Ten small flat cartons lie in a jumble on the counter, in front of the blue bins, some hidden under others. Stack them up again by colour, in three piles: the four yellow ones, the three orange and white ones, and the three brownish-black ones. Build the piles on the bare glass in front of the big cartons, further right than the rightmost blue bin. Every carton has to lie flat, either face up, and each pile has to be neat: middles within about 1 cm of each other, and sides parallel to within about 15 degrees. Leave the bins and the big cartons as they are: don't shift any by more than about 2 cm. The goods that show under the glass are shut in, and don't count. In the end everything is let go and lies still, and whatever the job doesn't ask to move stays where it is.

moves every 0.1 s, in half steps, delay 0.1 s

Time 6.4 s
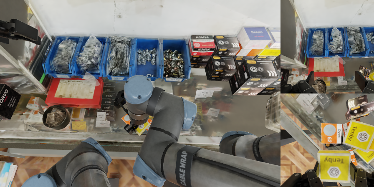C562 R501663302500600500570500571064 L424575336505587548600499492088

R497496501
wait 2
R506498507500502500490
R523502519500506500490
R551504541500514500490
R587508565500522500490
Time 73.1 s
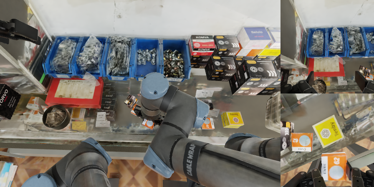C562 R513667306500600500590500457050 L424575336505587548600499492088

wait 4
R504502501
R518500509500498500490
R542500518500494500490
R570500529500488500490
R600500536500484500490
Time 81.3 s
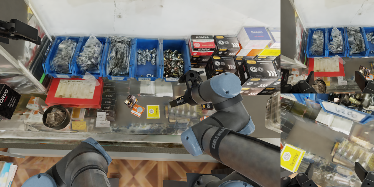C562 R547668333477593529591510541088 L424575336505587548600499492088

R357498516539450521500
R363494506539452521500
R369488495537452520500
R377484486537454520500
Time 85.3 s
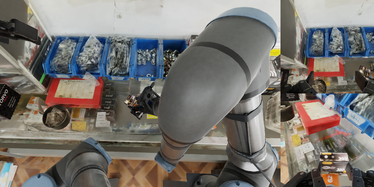C562 R491671333433562541549495587051 L424575336505587548600499492088

R500462500
R499454502
R499450502
R497450501
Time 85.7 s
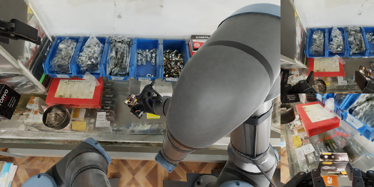C562 R491667333433562541549495587051 L424575336505587548600499492088

R497450501
R500460500493500489490
R500470500486500475490
R501478498477500464490
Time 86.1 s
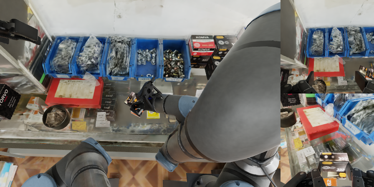C562 R491662333434563541549496587051 L424575336505587548600499492088

R501482498474500456490
R503484497470500450490
R504484495470500450490
R506484496469500447490
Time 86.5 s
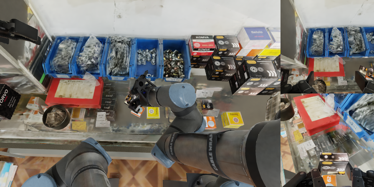C562 R491660333446577533548496587051 L424575336505587548600499492088

R506482496469500447490
R506482496469500447490
R506482496469500447490
R506482496469500447490
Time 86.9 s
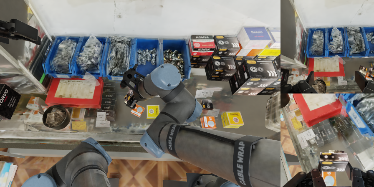C562 R492659333465591522548498588051 L424575336505587548600499492088

R506482496469500447490
R506482496469500447490
R506482496469500447490
R503486497474500460490
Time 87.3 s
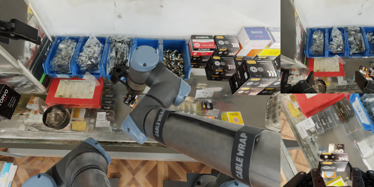C562 R493658332486599509547499588051 L424575336505587548600499492088

R503488497483500472490
R501492498491500484490
R500494500497500492490
R500496500
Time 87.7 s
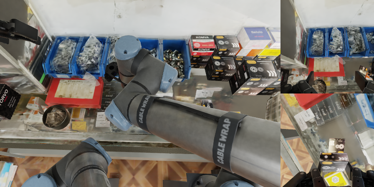C562 R493656332499600500547500588051 L424575336505587548600499492088

hold
hold
hold
hold
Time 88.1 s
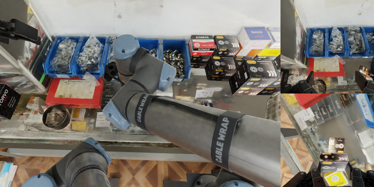C562 R493656332500600500547500588051 L424575336505587548600499492088

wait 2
R515504506501498498490
R558514516502494490490
R624528530505488476490
R698540541504480461490
R770548544503472448490
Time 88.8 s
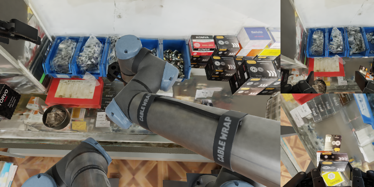C562 R499657334504600501545497589051 L424575336505587548600499492088

R728538535500476455490
R767538524494470448490
R795532507488466442490
R739524501488472453490
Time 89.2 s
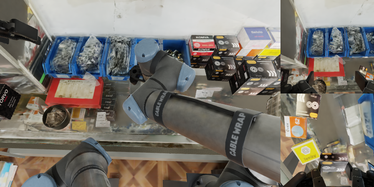C562 R529662339524597504534488593051 L424575336505587548600499492088

R765518485481468448490
R768510471476466446490
R712506471478474457490
R708500463473474458490
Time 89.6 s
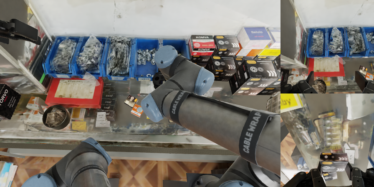C562 R560665338544590502518489598051 L424575336505587548600499492088

R684498460474476462490
R651496463477480470490
R607496472483486478490
R565498480490492488490
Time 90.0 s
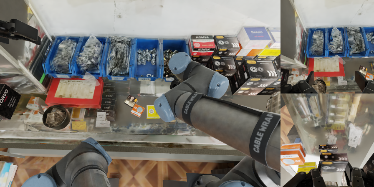C562 R583665334558582499507497600051 L424575336505587548600499492088

R535498487494496493490
R517500494
R510500497
R505500498
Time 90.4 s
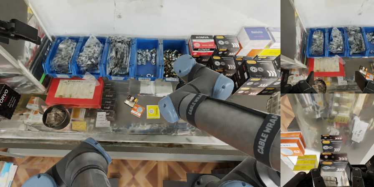C562 R588664333561579498504500600051 L424575336505587548600499492088

R503502497
hold
hold
hold
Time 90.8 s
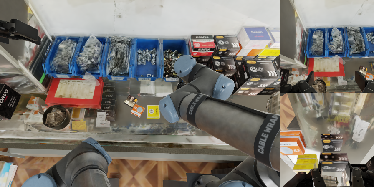C562 R589665332561579497504500600051 L424575336505587548600499492088

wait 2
R499512502
R499524502
R499534502
R500542500
R500534500
R500528500
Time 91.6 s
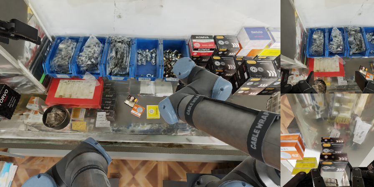C562 R589668332561579497504500600051 L424575336505587548600499492088

R500524500
R500518500500500500516
R500512500500500500516
R500508500500500500516
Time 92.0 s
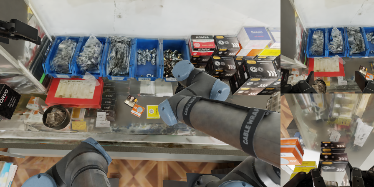C562 R589671332561579497504500600051 L424575336505587548600499492088

R500504500500500500516
R500502500500500500511
hold
R500488500
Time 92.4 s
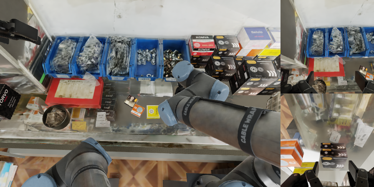C562 R589672332561579497504500600067 L424575336505587548600499492088

R500476500
R500464500
R499462502
R499458502500500500521
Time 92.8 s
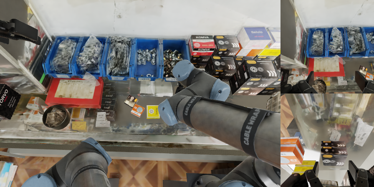C562 R589670332561579497504500600067 L424575336505587548600499492088

R499456502500500500521
R499452502500500500521
R499450502500500500520
R499454502500500500507
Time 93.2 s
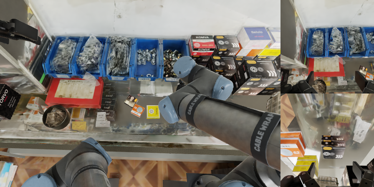C562 R589665332561579497504501600084 L424575336505587548600499492088

R499466502
R499476502
R499486502
R499492502
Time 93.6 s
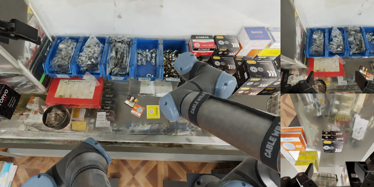C562 R589661332561579497504501600087 L424575336505587548600499492088

R499494502
R499496502
hold
hold
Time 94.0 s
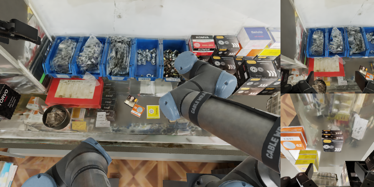C562 R589660332561579497504501600087 L424575336505587548600499492088

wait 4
R487504501503502503500
R450510509509508510500
R396520516519514522500
R329528523527524536500
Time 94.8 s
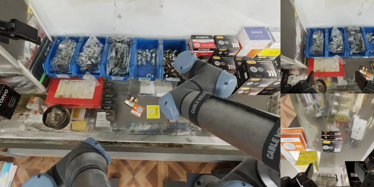C562 R587661333560580497506499600087 L424575336505587548600499492088

R265536522532532551500
R299528516525528542500
R260526508523532552500
R228522491519536556500
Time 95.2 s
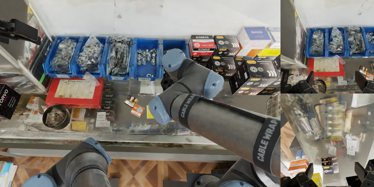C562 R564664335546589502517489598087 L424575336505587548600499492088

R278516489514528548500
R249510474510532553500
R240502457505532555500
R293498460501524543500
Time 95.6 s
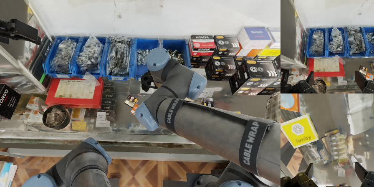C562 R535666334526597504533488594087 L424575336505587548600499492088

R290494451498524544500
R313490446494522538500
R347490453494518532500
R392492463496512522500
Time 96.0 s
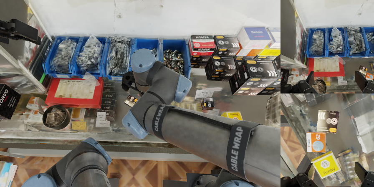C562 R510666329508600502544495590087 L424575336505587548600499492088

R434496477497508514500
R464498487498504506500
R481500493
R491500496
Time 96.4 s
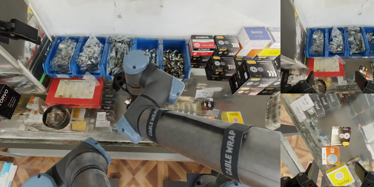C562 R500665326500600500548500588087 L424575336505587548600499492088

R497502497
R499502497
hold
hold
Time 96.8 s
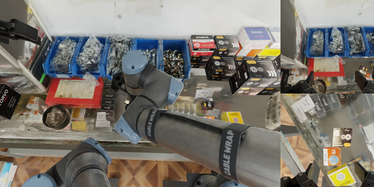C562 R499665325500600500548500588087 L424575336505587548600499492088

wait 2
R502512501500500500483
R502524501500498500483
R502534501500498500483
R502542501
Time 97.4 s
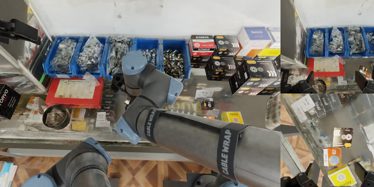C562 R499666325500600500548500588080 L424575336505587548600499492088

R502546501
R502546501
R502548501
R500548500
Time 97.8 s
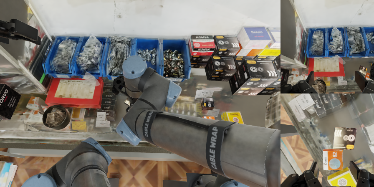C562 R499671325501600500548500588070 L424575336505587548600499492088

R500550500
R500548500
R500540500
R503532499
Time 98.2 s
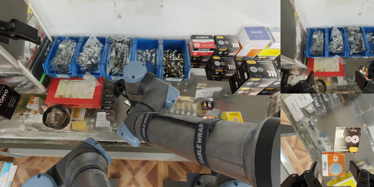C562 R499677325501600500547500588070 L424575336505587548600499492088

R503520499500500500460
R503512499500500500460
R500504500500500500460
R500500500
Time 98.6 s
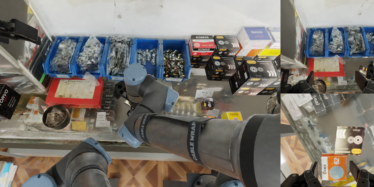C562 R499680325501600500547500588063 L424575336505587548600499492088

R500496500500500500460
R503490499500500500460
R503478499502500501460
R500466500501500503460
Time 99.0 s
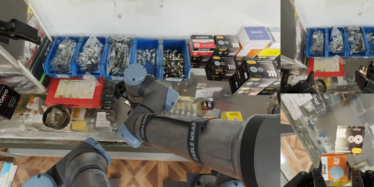C562 R499680325501600499547500588048 L424575336505587548600499492088

R500458500
R499452502
R499460502
R499458502
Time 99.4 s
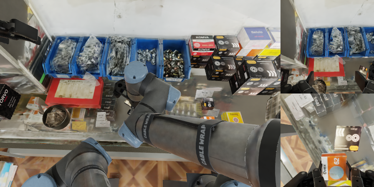C562 R499675325500600500547500588048 L424575336505587548600499492088

R499458502
R499454502
R499450502
R499458502
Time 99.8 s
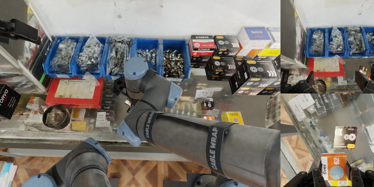C562 R499671325500600500547500588048 L424575336505587548600499492088

R499470502
R499482502
R499490502
R499494502
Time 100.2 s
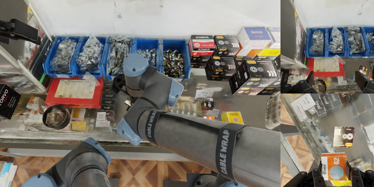C562 R499667325500600500547500588048 L424575336505587548600499492088

R499494502
R499496502
hold
hold
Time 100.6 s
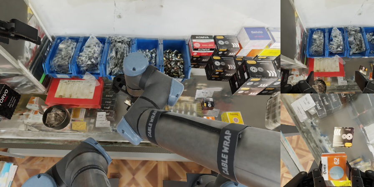C562 R499666325500600500547500588048 L424575336505587548600499492088

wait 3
R522498504500506500490
R580488515500526500490
R663478521500554500490
R755468515499586497490
R724474508499576497490
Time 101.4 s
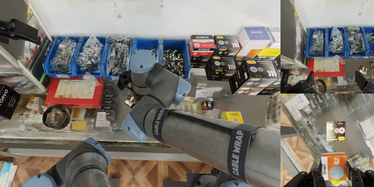C562 R508665327499600500556500583048 L424575336505587548600499492088

R775474484498596499490
R707484480500574500490
R748486450500592500490
R770494418500606500490
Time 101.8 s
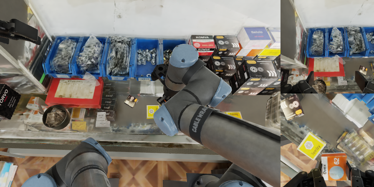C562 R538661327500600500582500558048 L424575336505587548600499492088

R719498425500586500490
R721504402498592499490
R692508393498586499490
R656510403498572499490
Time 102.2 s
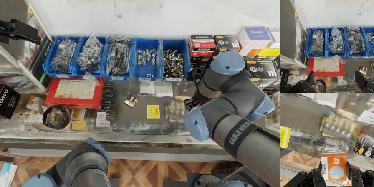C562 R566660319500600500597500523048 L424575336505587548600499492088

R609510426500552500490
R565508452500532500490
R534506472500518500490
R516504487500508500490
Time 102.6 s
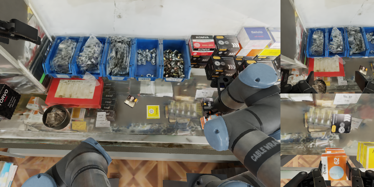C562 R581661309500600500600500498048 L424575336505587548600499492088

R507502492
R504502495
hold
hold
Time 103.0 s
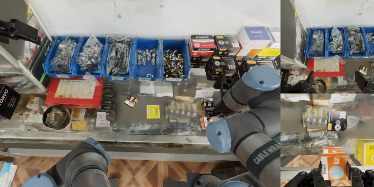C562 R583661308500600500600500496048 L424575336505587548600499492088

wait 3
R499512502
R499524502
R499536502
R499542502
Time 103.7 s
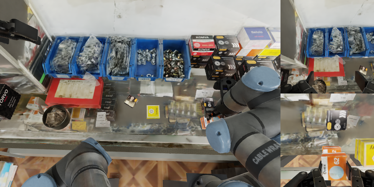C562 R583663308500600500600500496048 L424575336505587548600499492088

R499534502
R500528500
R500524500
R500518500500500500518
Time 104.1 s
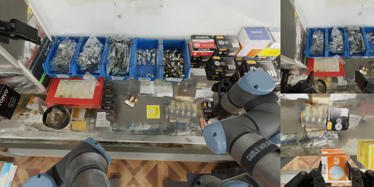C562 R583667308500600500600500496048 L424575336505587548600499492088

R500512500500500500518
R499508502500500500518
R499504502500500500518
R499502502500500500513
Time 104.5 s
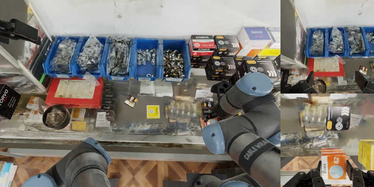C562 R583669308500600500600500496059 L424575336505587548600499492088

hold
R500488500
R500476500
R500464500
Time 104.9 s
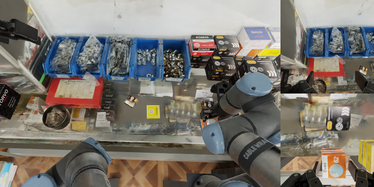C562 R583669308500600500600500496066 L424575336505587548600499492088

R499464502
R499460502500500500522
R499458502500500500522
R499454502500500500522
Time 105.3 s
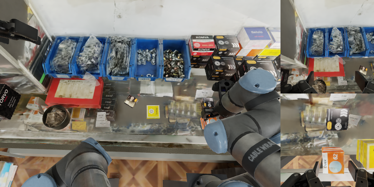C562 R583665308500600500600500496066 L424575336505587548600499492088

R499450502500500500522
R500454500500500500507
R500464500
R500476500
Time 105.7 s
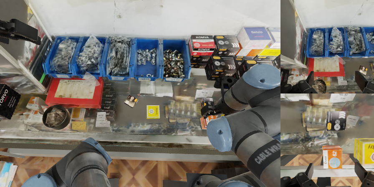C562 R583660308500600500600500496087 L424575336505587548600499492088

R500486500
R499492502
R499494502
hold
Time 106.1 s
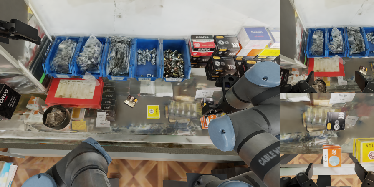C562 R583657308500600500600500496087 L424575336505587548600499492088

hold
hold
hold
hold
